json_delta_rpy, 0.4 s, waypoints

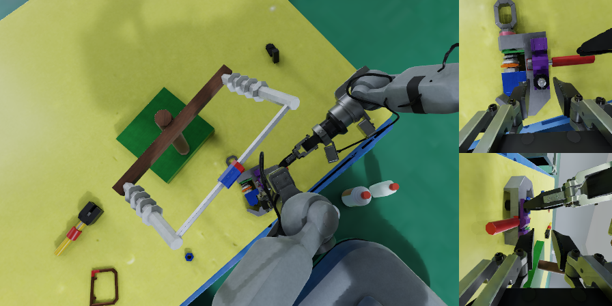R 475 -93 80, 8 96 -26, 2 26 97, 25. L 451 -36 50, 25 -6 -97, -26 -97 -1, 31. Camera 463 91 957, 14 -13 -98, -67 -74 0

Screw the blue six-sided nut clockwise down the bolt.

{"right": {"position": {"x": 0.2, "y": -0.2, "z": 0.1}, "rotation": {"roll": -0.1, "pitch": 0.1, "yaw": 0.1}, "grip": 0.26}, "left": {"position": {"x": -4.3, "y": 1.5, "z": 10.9}, "rotation": {"roll": -0.1, "pitch": 0.1, "yaw": -0.1}, "grip": 0.34}}
